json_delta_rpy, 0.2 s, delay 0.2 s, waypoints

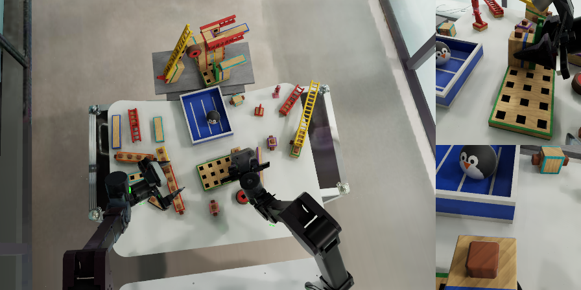R 443 -83 48, 87 17 -45, 19 -98 0, 31. L 387 129 133, 38 -86 -34, -91 -40 1, 93. Camera 150 25 1200, 29 -4 -96, -13 -99 0

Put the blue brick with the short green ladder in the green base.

{"right": {"position": {"x": -0.6, "y": -0.3, "z": 0.0}, "rotation": {"roll": 0.0, "pitch": 0.2, "yaw": -0.5}, "grip": 0.57}, "left": {"rotation": {"roll": 0.0, "pitch": -0.1, "yaw": 0.8}}}
